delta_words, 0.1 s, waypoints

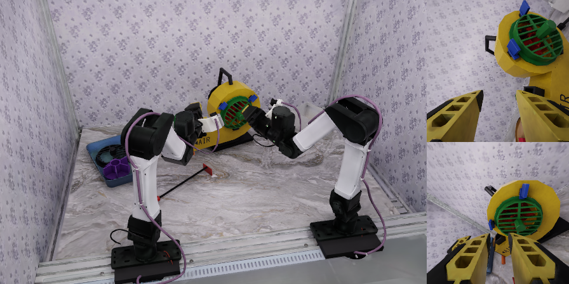R 123 712 1168, -51 -1 86, 54 77 33, 27. L -43 714 1173, 26 -4 96, 36 93 -5, 50. Camera 941, 0 58 81, 100 0 0

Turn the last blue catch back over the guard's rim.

R left 23 down 3 near 26 tipaway 1 tipright 6 open 1 L left 20 down 5 near 9 tipnear 9 cw 2 tipright 7 open 6
